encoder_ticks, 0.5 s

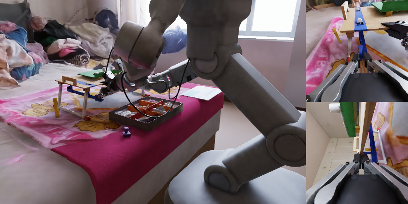R joints -48 77 -31 73 112 9 -23, 487 189 150, 70 71 1, 1 0 -100, 5. L joints 73 -39 9 -112 -52 1 -41, 435 254 100, 83 2 -56, 3 -100 0, 9. Camera -461 948 466, 59 -73 -33, -78 -63 0
1497,2923,1693,2873,3324,2150,1786,5,2884,1608,2156,779,1460,2055,1580,9

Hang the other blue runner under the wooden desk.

1498,2922,1693,2874,3325,2150,1789,0,2866,1597,2155,796,1459,2063,1590,0
